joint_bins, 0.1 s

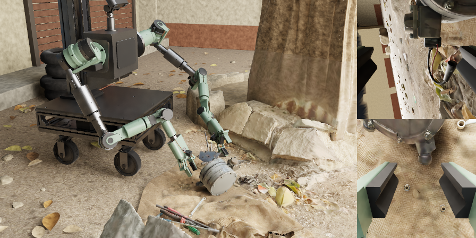R joints 121 -90 -120 -86 4 83 59, 452 -142 94, 48 5 -88, -15 -98 -14, 42. L joints 38 79 5 -59 65 27 -49, 608 -19 190, 65 -68 -33, -19 27 -94, 74. Camera 941 -1674 962, -32 88 -34, 94 34 0

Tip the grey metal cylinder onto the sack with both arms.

128 127 129 131 124 130 133 148 127 130 129 134 136 124 117 254
